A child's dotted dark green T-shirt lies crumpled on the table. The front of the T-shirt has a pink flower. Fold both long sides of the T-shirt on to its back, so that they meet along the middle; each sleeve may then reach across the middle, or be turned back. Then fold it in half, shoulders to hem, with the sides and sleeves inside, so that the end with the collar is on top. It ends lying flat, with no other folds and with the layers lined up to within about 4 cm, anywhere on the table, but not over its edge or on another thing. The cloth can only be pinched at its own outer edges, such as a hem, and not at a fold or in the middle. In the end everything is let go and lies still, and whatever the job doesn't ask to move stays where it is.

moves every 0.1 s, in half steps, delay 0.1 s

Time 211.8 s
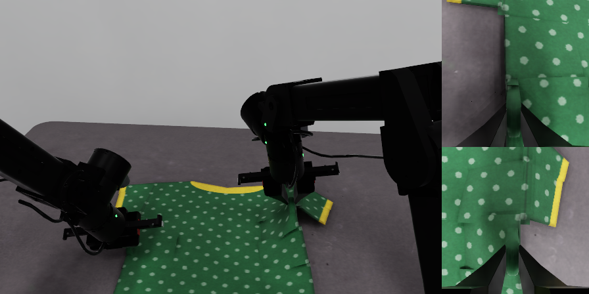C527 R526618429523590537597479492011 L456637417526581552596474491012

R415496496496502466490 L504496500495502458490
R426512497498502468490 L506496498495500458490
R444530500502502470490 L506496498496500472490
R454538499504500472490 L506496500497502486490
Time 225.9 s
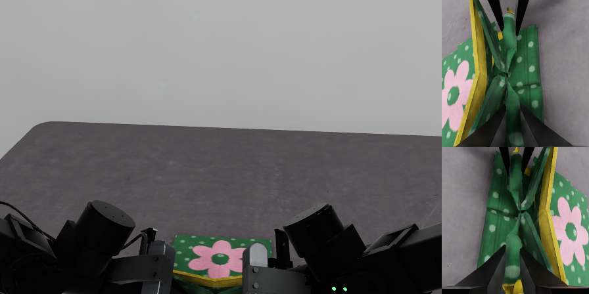C527 R506628372438566543500446584012 L485629374571562534492554416012

R480474473507498514539 L510476471503500488540
R481470487505498514530 L513472483501500486530
R486474499503500512510 L510476495499502488511
R486474503503498512500 L510476501501502490500
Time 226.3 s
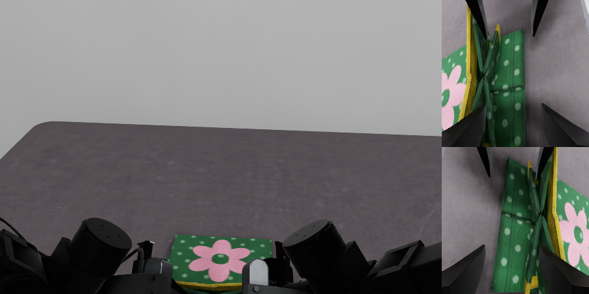C527 R506628368438565544500444583050 L485630370571561535493556417050

R484474503505498512500 L512474501501502488500
R484474501505496512500 L512476501501502488500
R484472503505496512500 L512474501501502488500
R486478501503496510500 L510480499499504492500
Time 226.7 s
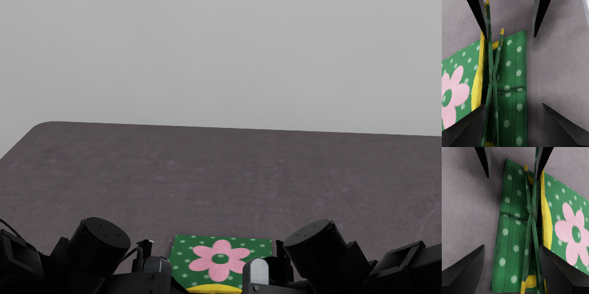C527 R505627368436563545502443582050 L486628370573559535495556417051

R490486503500498506500 L508488499
R494490502 L504496500
R496496500
hold
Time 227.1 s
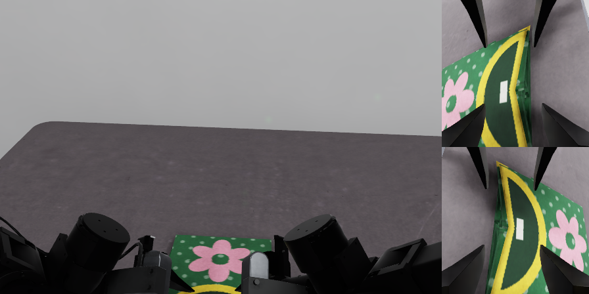C527 R504625368435561544502443582050 L487627370574558534495556417051

hold
hold
hold
R508462501484504501500 L492460503484496503500
R518424503466508500500 L482422505468494506500
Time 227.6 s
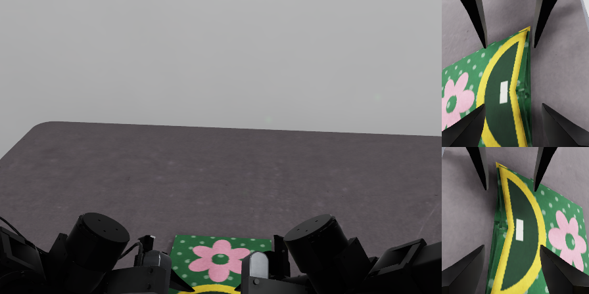C527 R504624369435562544503444583050 L487625370574558534495555417051

R542416529450512500500 L463416537451492514500
R566438551439512492500 L442438562438490525500
R571456565437512490500 L439452577438490527500
R567462565439510492500 L439460577442492524500
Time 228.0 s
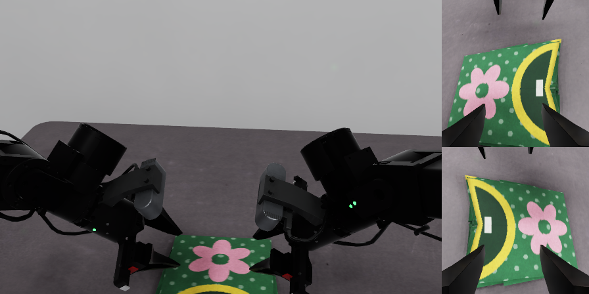C527 R511607380437571532514471595050 L481607383568570522501530404051

R558468552449510492500 L448466560449494520500
R547468539457508491500 L457466543457494517500
R525484512473502494500 L477482514473498512500
R512500493486498497500 L489498493486502505500
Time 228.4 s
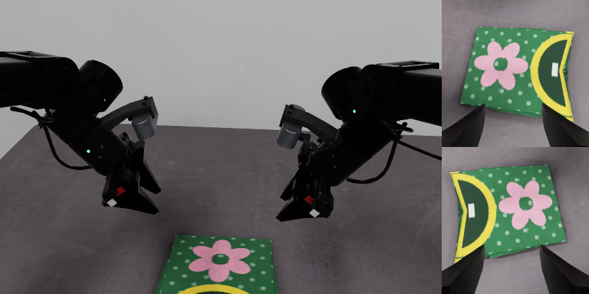C527 R521599392443581515522497597050 L473599397559581506506503400051

R503504486494496500500 L497504486492504503500
R501502492 L499502492
R500504494 L500502494
R502502494 L500502494
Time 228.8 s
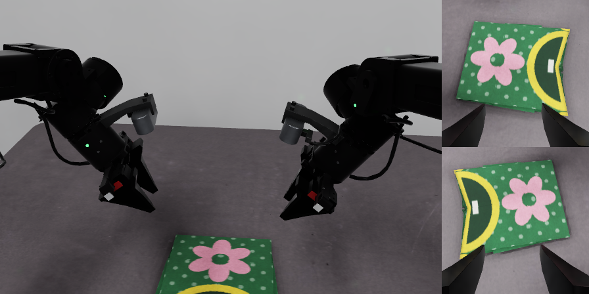C527 R522599392443581512522501598050 L472599396557582503506499400051

R502502496 L500502494
R502502496
hold
hold
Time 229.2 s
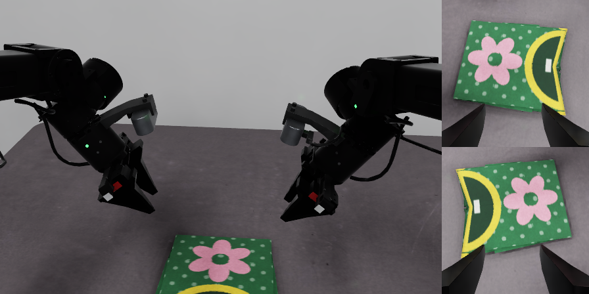C527 R522599391443581511521501598050 L472599396557582502505498400051

hold
hold
hold
hold
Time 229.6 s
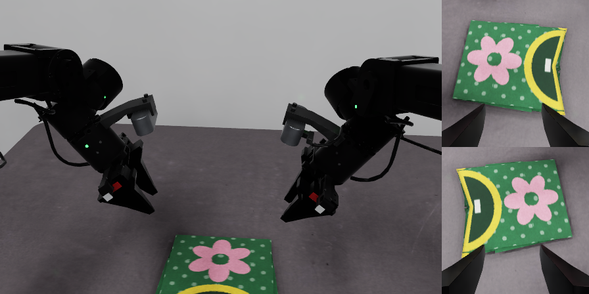C527 R522599391443581511521501598050 L472599395557582501505498400051

hold
hold
hold
hold
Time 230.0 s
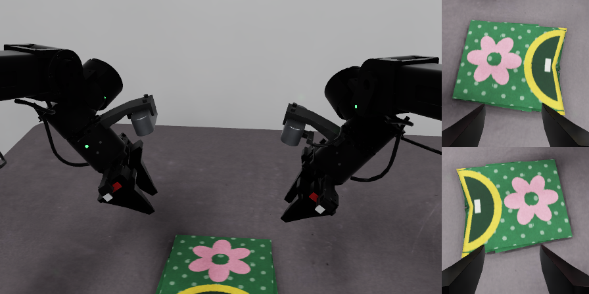C527 R522599391443581511521501598050 L472599395557582501505498400051

hold
hold
hold
hold
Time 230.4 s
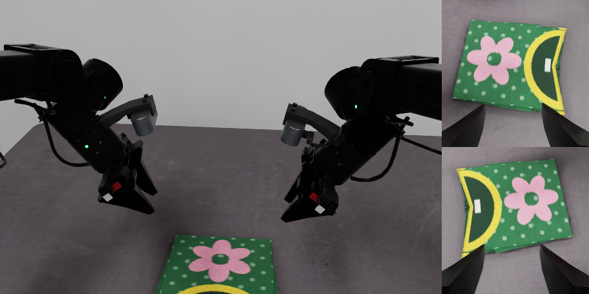C527 R522599391443581511521501598050 L472599395557582501505498400051

done
